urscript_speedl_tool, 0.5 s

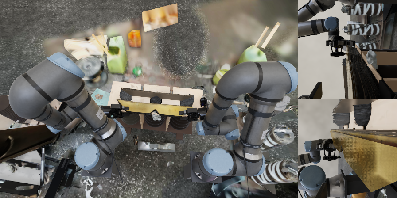R 177 990 390, -97 23 -1, 23 97 -1, 88. L -127 983 418, 100 7 3, -7 100 -4, 87. Camera 1061, -1 89 46, 100 1 0

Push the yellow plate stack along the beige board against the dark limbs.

speedl(in_tool([0.000, 0.000, 0.000, 0.00, 0.00, 0.00]), a=5) # right
rq_move(0) # right
speedl(in_tool([-0.003, -0.001, 0.001, 0.00, 0.00, 0.00]), a=5) # left
rq_move(0) # left
